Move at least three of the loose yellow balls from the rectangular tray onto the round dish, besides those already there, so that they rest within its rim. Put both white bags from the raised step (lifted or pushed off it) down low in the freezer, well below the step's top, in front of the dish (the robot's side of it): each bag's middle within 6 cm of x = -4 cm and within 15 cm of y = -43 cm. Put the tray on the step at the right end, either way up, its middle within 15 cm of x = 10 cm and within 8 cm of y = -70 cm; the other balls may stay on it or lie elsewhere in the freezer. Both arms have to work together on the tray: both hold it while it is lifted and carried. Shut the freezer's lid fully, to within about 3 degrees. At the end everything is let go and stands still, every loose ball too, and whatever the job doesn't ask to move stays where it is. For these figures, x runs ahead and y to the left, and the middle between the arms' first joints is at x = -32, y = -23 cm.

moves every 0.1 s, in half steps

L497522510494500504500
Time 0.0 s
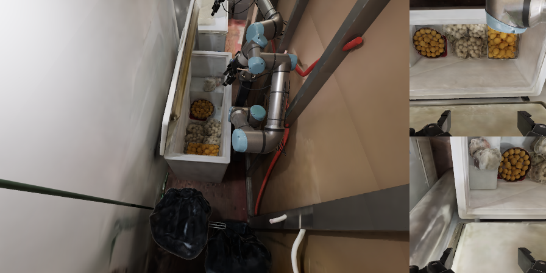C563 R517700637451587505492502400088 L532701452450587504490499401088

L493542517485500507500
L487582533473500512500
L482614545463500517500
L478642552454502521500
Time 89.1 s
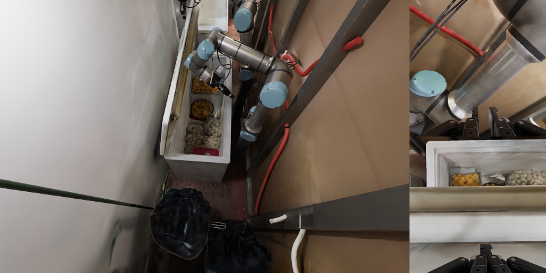C563 R466689598500600500492501400001 L545696414579548460496440420017

R567524491499500488500
R573522494499500484500
R579524492497502482500
R581524492498502480500
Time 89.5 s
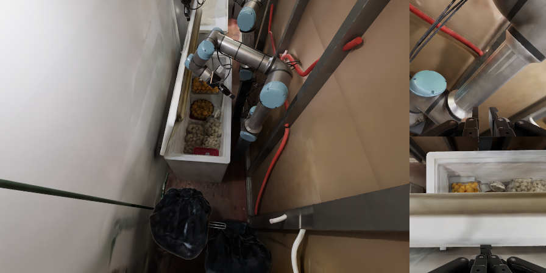C563 R474691597506600500492501400001 L545696414579548460496440420017

R581526492498502480500
R581528492498500480500
R579528492498500480500
R577528494498500480500
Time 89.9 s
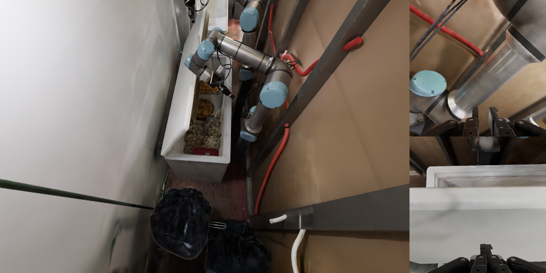C563 R483695596515599499491500400001 L545696414579548460496440420017

R557522494499500486500
R538514497499500490500
R522508498
R512504499
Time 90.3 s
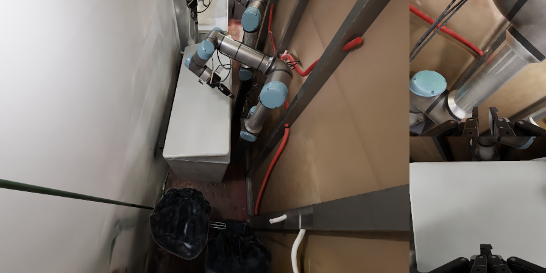C563 R488697596520598499492500400001 L545696414579548460496440420017

R508502501
R504502500
hold
hold
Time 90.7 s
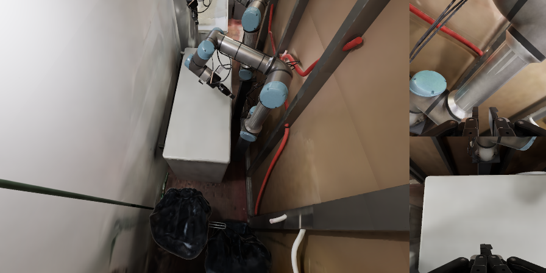C563 R489697596520598498492500400001 L545696414579548460496440420017

hold
R506482498500500500528 L500500500500500500528
R512466499500500500528 L500500500500500500528
R518448497500500500540 L500500500500500500540
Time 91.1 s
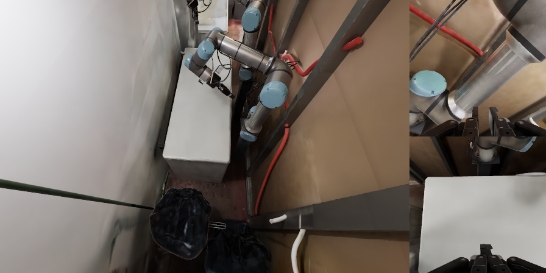C563 R490696595521598498491500400007 L545696414579548460496440420023

R522436498500500502540 L500500500500500500540
R524432498500500502540 L500500500500500500540
R526432498500500500540 L500500500500500500540
R520446498500500500540 L500500500500500500534
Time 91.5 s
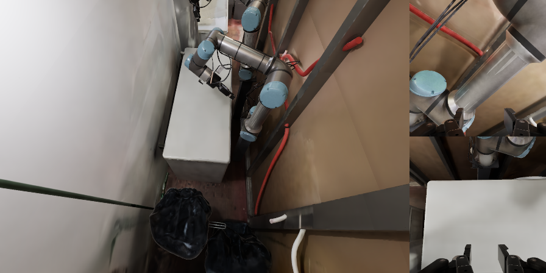C563 R493688595520598498491500400046 L545696414579548460496440420061

R512462499500500500540 L500500500500500500530
R506480498500500500536 L500500500500500500523
R500490500500500500522 L500500500500500500510
R498496500500500500510
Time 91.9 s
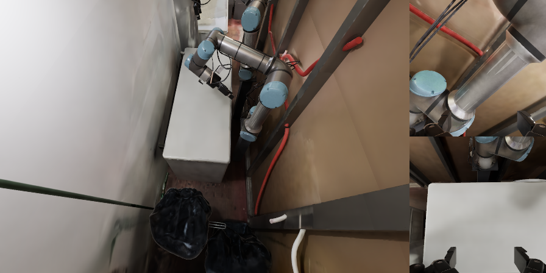C563 R494685595520598498491500400083 L545696414579548460496440420087

R498498502500500500508
hold
hold
hold
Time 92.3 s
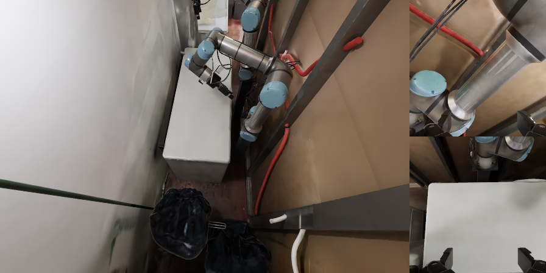C563 R494684595520598498491500400087 L545696414579548460496440420087

hold
hold
hold
hold
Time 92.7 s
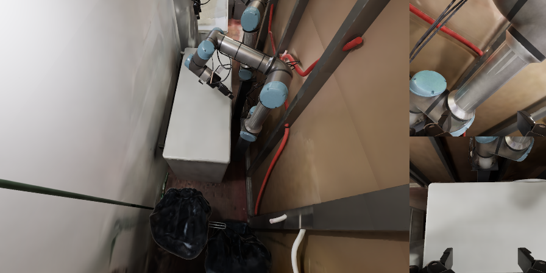C563 R494684595520598498491500400087 L545696414579548460496440420087

hold
hold
hold
hold
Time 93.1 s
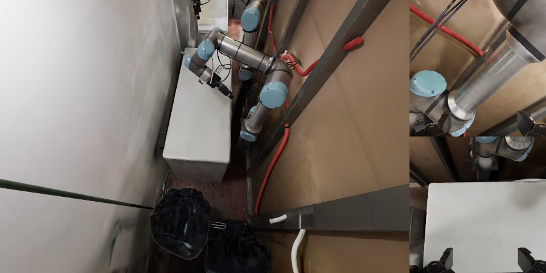C563 R494684595520598498491500400087 L545696414579548460496440420087

hold
hold
hold
hold
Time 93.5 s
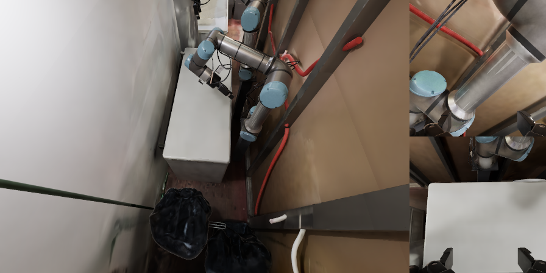C563 R494685595520598498491500400087 L545696414579548460496440420087

done
